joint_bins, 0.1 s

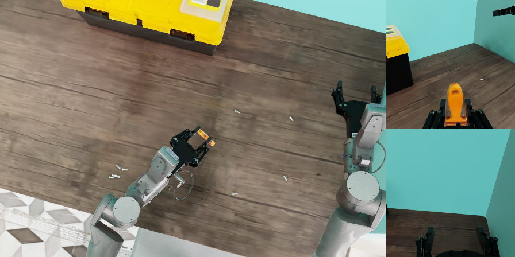R joints 12 9 2 -115 3 51 9, 576 -238 255, 95 12 -27, 12 -99 0, 70. L joints 30 13 12 -135 0 25 -13, 389 82 173, 85 -49 -22, -50 -87 -1, 31. Camera 167 43 1325, 20 5 -98, 26 -97 0

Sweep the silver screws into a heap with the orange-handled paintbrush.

128 128 128 128 128 128 128 255 113 127 132 134 128 140 123 0
